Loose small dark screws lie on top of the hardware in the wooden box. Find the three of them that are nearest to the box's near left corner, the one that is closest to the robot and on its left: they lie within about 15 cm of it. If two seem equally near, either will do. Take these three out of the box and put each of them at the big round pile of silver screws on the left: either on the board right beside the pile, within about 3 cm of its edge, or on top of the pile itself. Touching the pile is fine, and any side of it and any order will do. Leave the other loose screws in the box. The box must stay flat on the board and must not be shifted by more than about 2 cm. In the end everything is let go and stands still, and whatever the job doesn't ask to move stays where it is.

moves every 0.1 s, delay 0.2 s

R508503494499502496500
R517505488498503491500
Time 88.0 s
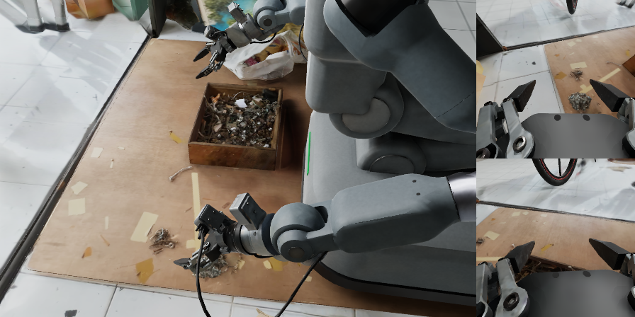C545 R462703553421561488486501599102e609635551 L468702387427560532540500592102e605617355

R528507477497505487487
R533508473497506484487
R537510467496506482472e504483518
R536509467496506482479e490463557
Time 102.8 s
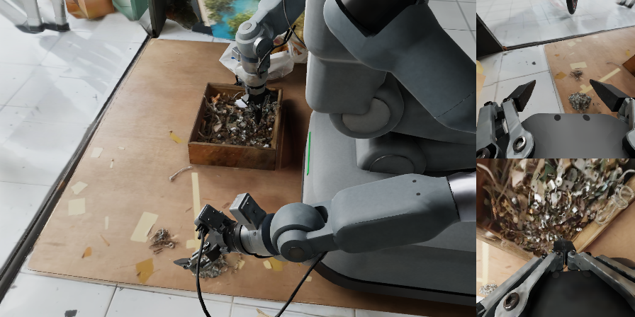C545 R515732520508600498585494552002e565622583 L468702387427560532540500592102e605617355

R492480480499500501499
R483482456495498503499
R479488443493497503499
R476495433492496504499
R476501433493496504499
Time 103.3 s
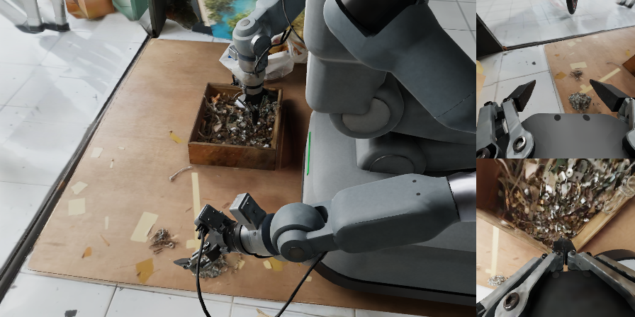C545 R511727509507600495585497553002e562627579 L468702387427560532540500592102e605617355

R477508433493497503499
R477511434493497503499e471528464
R476515436493497503499e472525463
R476518437493497503499
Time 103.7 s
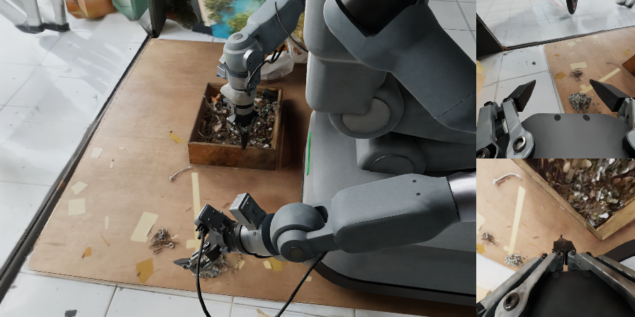C545 R501727481502599484582507557002e553640566 L468702387427560532540500592102e605617355

R478523438493497503499
R479526439494497503499
R480530442494497503499
R480532444494497503499
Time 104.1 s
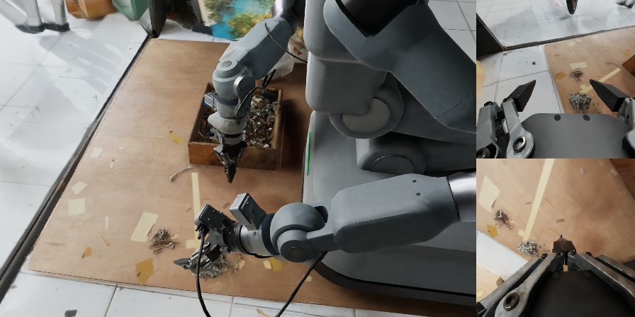C545 R491735452497596473578519560002e543650547 L468702387427560532540500592102e605617355

R484535456495497502499
R487534464496497502499
R492532478
R495529484499499500499
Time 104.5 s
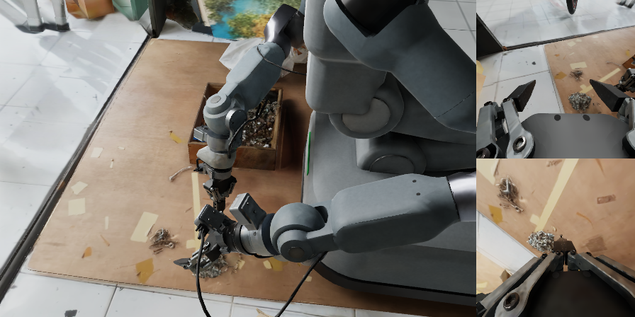C545 R484747431495593464574528561002e538655532 L468702387427560532540500592102e605617355

R497521492
R499514498
R499506499
R500502499
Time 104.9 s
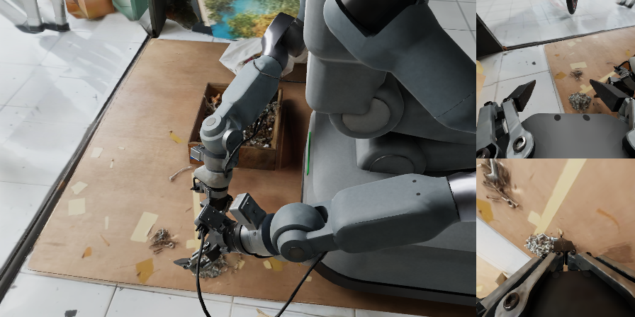C545 R482755427495593463574529561002e536656525 L468702387427560532540500592102e605617355

hold
hold
R500500500500500501514
R499500500500500501511
R500499500500500500508
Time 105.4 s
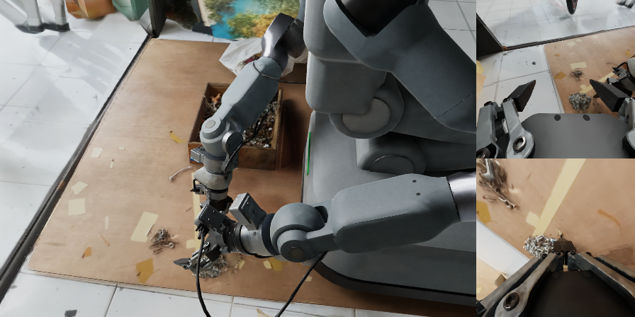C545 R482756426495593463574529561004e536656525 L468702387427560532540500592102e605617355

R501498500
R501491502
R501484505e494495513
R502472514501504498500e496494521
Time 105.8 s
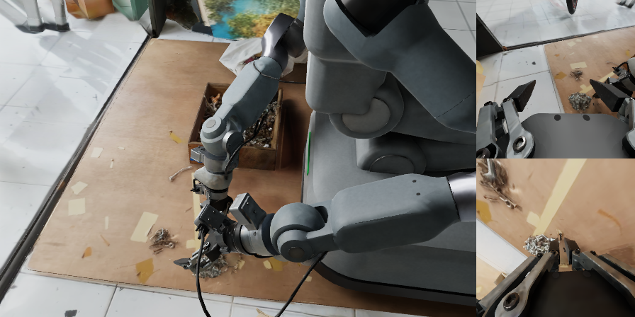C545 R483755427495593463574529561012e536656527 L468702387427560532540500592102e605617355

R502464522502506496500
R505458534502509494500
R506456545503511493500
R508460554503511493500
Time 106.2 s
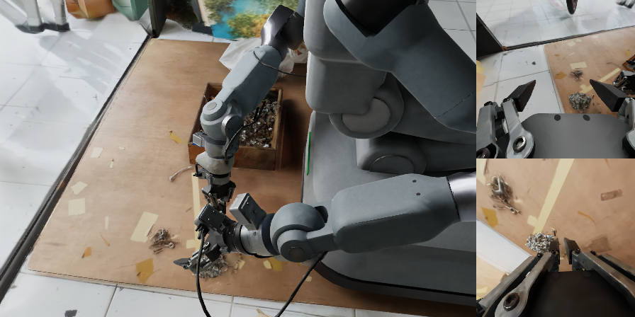C545 R485743436498594466580521556012e537653536 L468702387427560532540500592102e605617355

R510464554502511493500
R511471559503511492500
R511474560503511492500
R511480562503512493500
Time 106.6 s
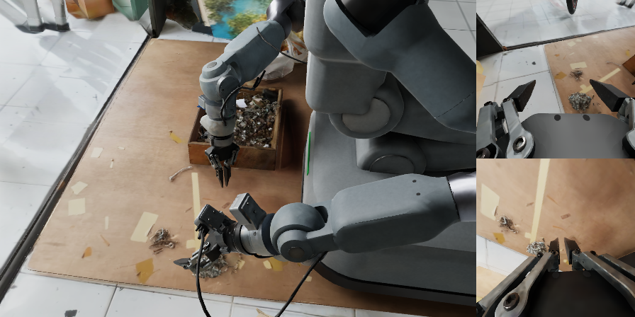C545 R490730460505596471590508543012e543648552 L468702387427560532540500592102e605617355

R511484564504512493500
R513493565504512492500
R511500565504512492500
R511516556503509494500
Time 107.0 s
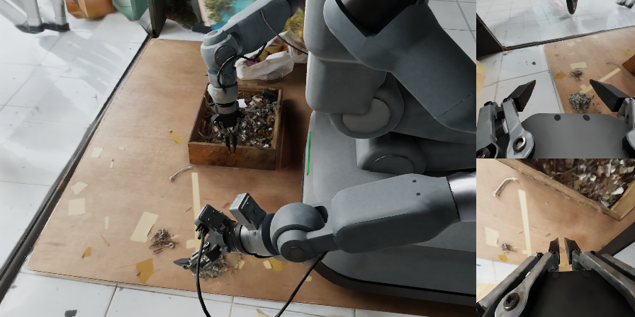C545 R495724486512596474596496527012e551640566 L468702387427560532540500592102e605617355

R509528545502506496500
R508535524501503497500
R504536511
R501528499
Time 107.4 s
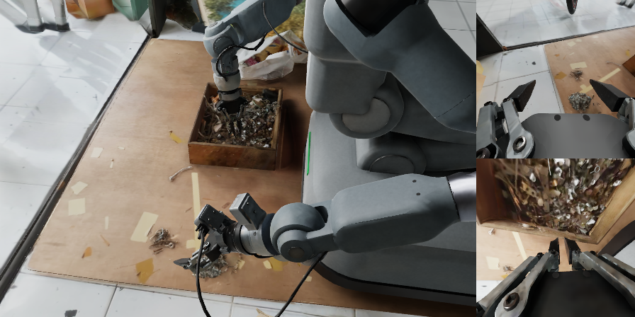C545 R499733504516596476598489518012e557635572 L468702387427560532540500592102e605617355

R502521498
R500510498e503508492
R501504499e504505495
hold
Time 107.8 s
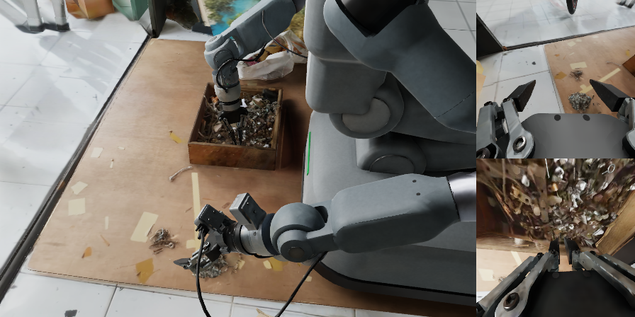C545 R499741503516596476598488518012e557638569 L468702387427560532540500592102e605617355

hold
hold
R499503500500500500506
R499506500500500500506
R499507500500500500505
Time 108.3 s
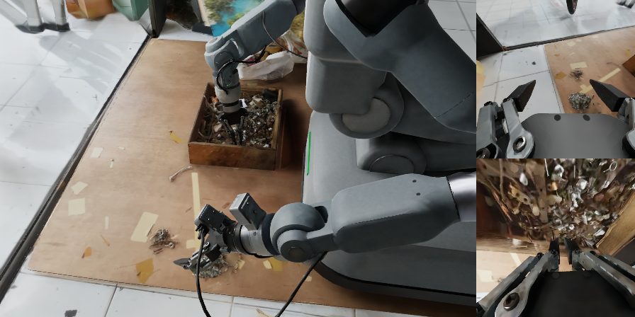C545 R500742503516596476598488518013e558639568 L468702387427560532540500592102e605617355

R500508500
R500506499
R501505499
R501504500
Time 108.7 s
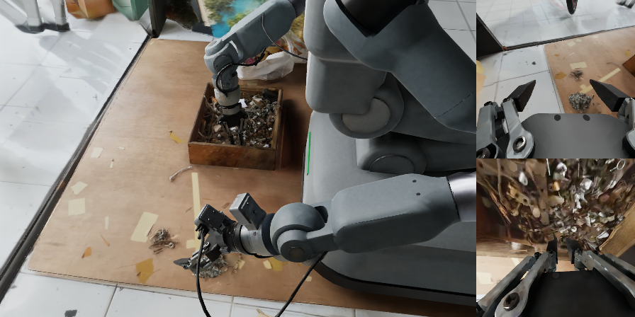C545 R499744503516596476598488518018e558640567 L468702387427560532540500592102e605617355

R501504500
R501504500
R500500500
hold
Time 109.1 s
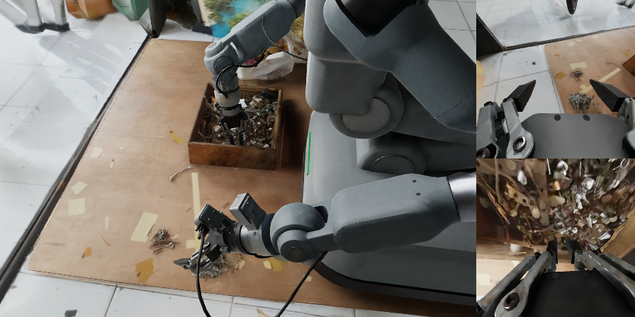C545 R499745503516596476598488518018e558640567 L468702387427560532540500592102e605617355

hold
hold
R500501500500500500482
R500502500500500500482
R500502500500500500490
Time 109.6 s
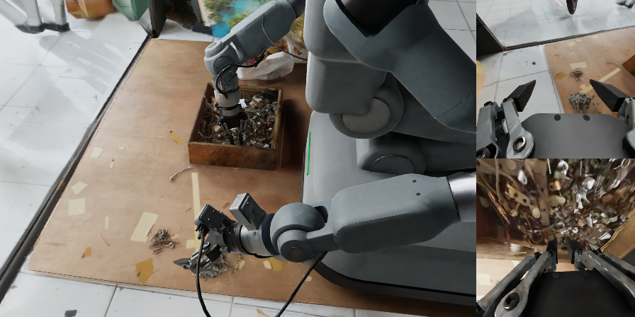C545 R499745503516596476598488518011e558640567 L468702387427560532540500592102e605617355

hold
R500494500
R500487500
R499469501
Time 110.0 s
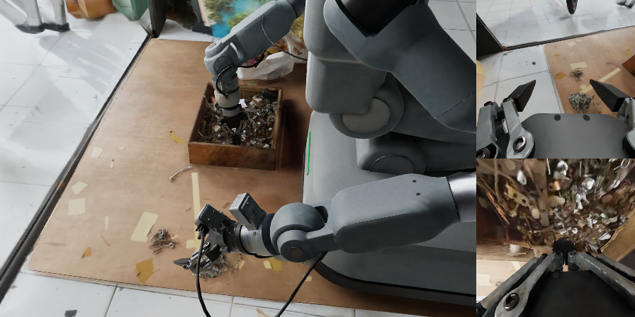C545 R499745503516596476598488518003e558639568 L468702387427560532540500592102e605617355

R497455502
R495467501
R496487498e503500501
R500498498e503503497
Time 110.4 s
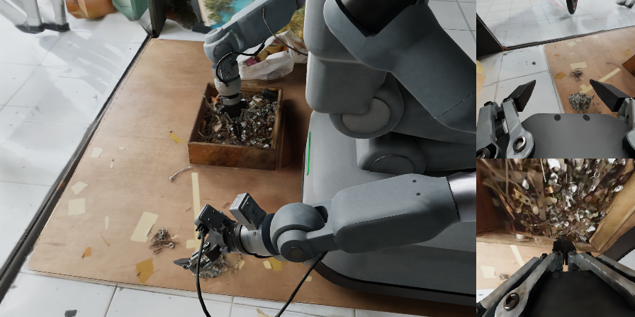C545 R499732504516596476598488518003e559637571 L468702387427560532540500592102e605617355

R500499498
hold
hold
hold
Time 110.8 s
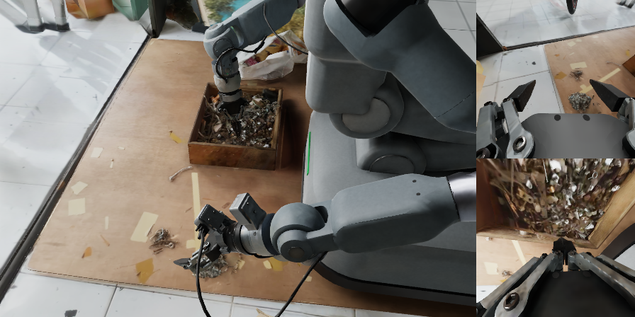C545 R499732503516596476598488518003e559637570 L468702387427560532540500592102e605617355

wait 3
R497490490499499501499
R494481480499497502499
R486482458498494505499
R482488443497491508499
R482497432495488508499
R481504433496488508499e467517471
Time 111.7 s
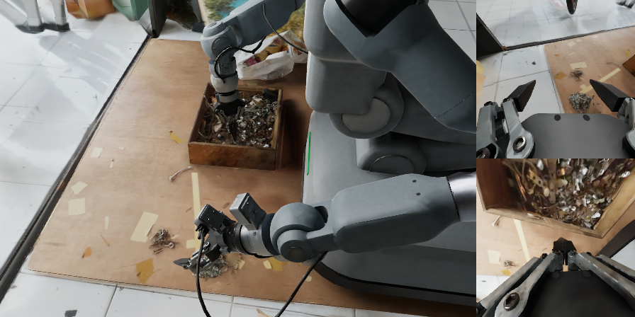C545 R495726489512596475596495526003e553640566 L468702387427560532540500592102e605617355

R481512433496489509499e467516467
R481517436497489509499
R483523437497488508499
R482525438497489508499
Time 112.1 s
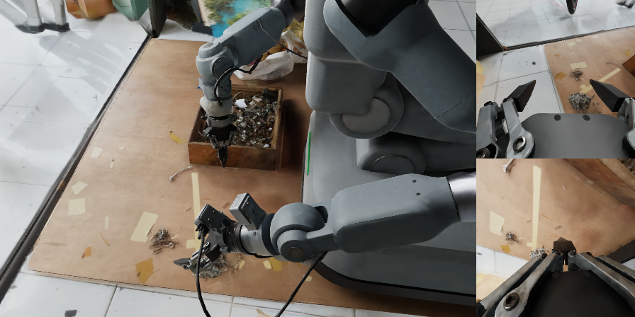C545 R487729461504595470591509541003e542648552 L468702387427560532540500592102e605617355

R483531443498489507499
R484535446498489507499
R487538457498491507499
R490538466498492506499
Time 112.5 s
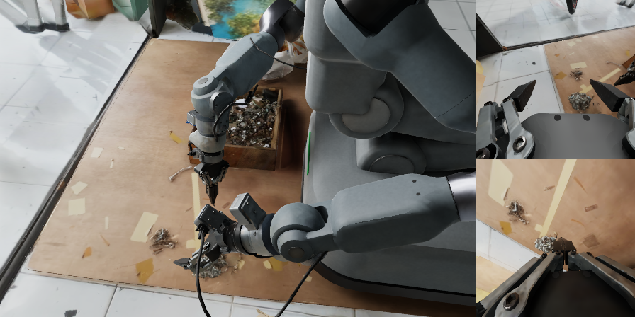C545 R479739435498594465580523555003e534653535 L468702387427560532540500592102e605617355

R494535479500495504499
R495531486500497502499
R498523494
R498516500
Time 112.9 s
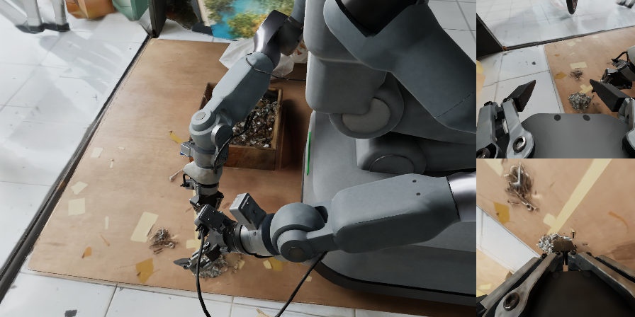C545 R476751423495592461574530561003e531655523 L468702387427560532540500592102e605617355

R498508501
R499503501
hold
hold
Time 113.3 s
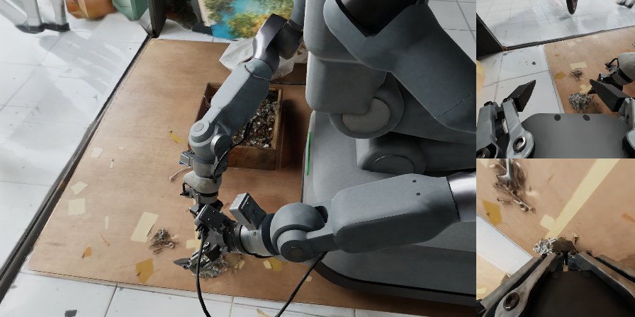C545 R476755423495592462574529561003e530655520 L468702387427560532540500592102e605617355

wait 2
R499500501501500501514
R499500501501500500511
R500495500500500500508
R500490501
R502477504500500500522e495496515
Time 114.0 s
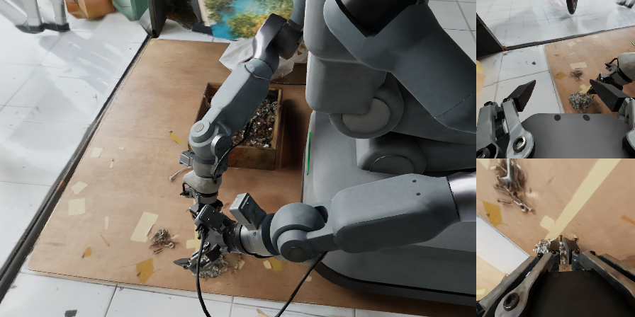C545 R476755423495593462573529561012e530654522 L468702387427560532540500592102e605617355

R502467505500500500522e495494520
R503460506500499501540
R507458506499499501532
R507465506499500500530
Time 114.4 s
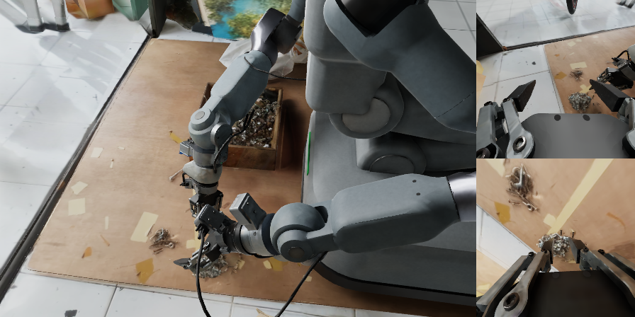C545 R476746425495593463574528561035e529653526 L468702387427560532540500592102e605617355

R505472505499500500516
R503484502499500501508
R500494502
hold
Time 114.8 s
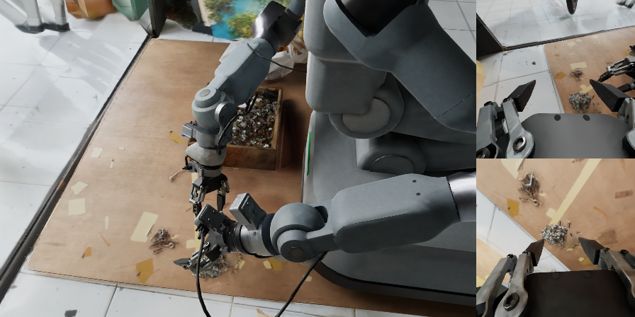C545 R479733428495592462573529562070e529652533 L468702387427560532540500592102e605617355

hold
hold
hold
hold
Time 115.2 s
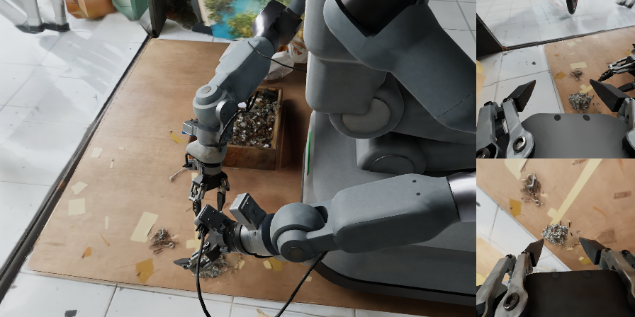C545 R479733428495592462573530562070e530652533 L468702387427560532540500592102e605617355

hold
hold
hold
hold
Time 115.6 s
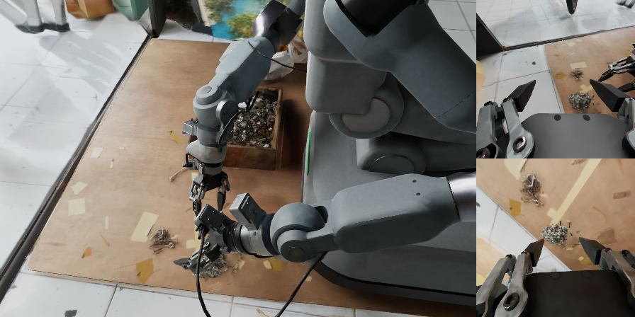C545 R479733428494592462573530562070e530652533 L468702387427560532540500592102e605617355

hold
hold
hold
hold
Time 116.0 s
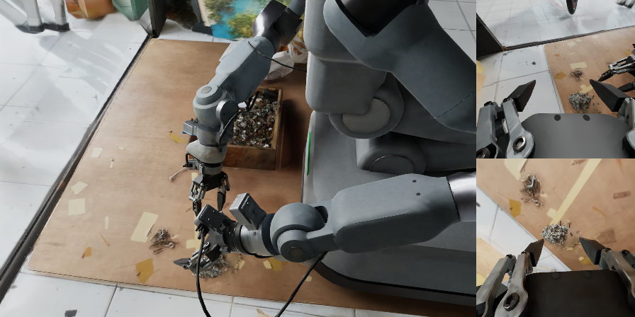C545 R479733428494592462573530561070e530652534 L468702387427560532540500592102e605617355

done
